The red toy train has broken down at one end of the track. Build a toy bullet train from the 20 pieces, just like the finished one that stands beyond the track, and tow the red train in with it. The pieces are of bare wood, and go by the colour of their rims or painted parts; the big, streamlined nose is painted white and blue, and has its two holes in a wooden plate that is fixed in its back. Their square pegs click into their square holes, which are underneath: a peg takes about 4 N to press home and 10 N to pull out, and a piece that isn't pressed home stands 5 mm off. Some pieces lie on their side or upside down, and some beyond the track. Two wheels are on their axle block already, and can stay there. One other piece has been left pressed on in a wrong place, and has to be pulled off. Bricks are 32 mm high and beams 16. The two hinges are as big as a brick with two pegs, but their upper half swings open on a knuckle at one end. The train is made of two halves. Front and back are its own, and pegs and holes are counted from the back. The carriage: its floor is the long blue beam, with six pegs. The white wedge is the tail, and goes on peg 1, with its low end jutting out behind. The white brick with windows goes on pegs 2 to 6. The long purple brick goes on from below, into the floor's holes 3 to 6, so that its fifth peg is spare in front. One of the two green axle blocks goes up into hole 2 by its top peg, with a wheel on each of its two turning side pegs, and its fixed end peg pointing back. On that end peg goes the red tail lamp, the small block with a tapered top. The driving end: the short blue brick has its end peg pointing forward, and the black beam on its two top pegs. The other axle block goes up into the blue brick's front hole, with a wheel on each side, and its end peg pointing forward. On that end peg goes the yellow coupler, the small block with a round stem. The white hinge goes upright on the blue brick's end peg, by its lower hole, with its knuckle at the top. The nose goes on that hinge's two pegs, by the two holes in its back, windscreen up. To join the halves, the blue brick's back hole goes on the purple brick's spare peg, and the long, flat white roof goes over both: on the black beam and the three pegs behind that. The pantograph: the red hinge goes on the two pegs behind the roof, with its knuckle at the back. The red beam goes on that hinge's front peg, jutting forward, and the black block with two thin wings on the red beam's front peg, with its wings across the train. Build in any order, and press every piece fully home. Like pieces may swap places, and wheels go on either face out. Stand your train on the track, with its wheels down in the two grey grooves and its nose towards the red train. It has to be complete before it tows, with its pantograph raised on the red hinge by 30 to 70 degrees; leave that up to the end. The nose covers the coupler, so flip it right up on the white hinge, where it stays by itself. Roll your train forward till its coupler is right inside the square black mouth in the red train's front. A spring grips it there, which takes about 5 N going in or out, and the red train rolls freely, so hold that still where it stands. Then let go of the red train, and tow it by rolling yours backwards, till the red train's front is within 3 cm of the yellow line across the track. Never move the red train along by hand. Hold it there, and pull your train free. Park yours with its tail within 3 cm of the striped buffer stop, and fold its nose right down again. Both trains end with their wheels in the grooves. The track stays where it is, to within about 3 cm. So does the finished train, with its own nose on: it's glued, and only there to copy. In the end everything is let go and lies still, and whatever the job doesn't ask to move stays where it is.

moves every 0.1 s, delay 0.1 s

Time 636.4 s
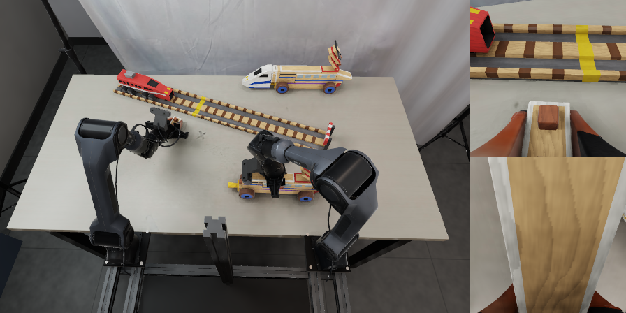C559 R529707348531595498506500600031 L439718419529551581594500467031

R506502502500497498490 L498499502500498500487
R506502502500497497490 L498499502500499500487
R506502502500497498490
R506502502500497498490
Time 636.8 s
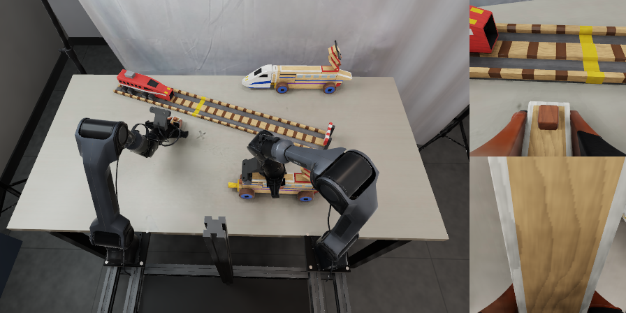C559 R529707348531595498506500600031 L438718420527551581595500468031

R506502502500497498490
R506502502500497498490
R506502502500497498490
R506502502500497498490
R506502502500497498490
R506502502500497498490
R506502502500497498490
R506502502500497498490
R506502502500497498490
R506502502500497498490
R506502502500497498490
R506502502500497498490 L501488500
R506502502500497498490 L501477499499499499490
R506502502500497498490 L504475498495494494490
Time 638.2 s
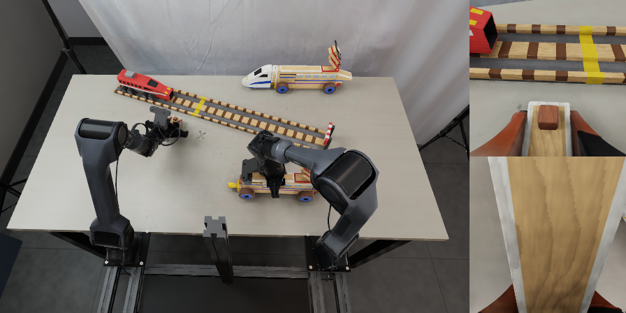C559 R529707348531595498506500600031 L438716420527552581595501468031

R506502502500497497490 L508478496491489488490
R506502502500497498490 L512486494488487485490
R506502502500497498490 L513491492487485483490
R506502502500497497490 L513494491487485483490
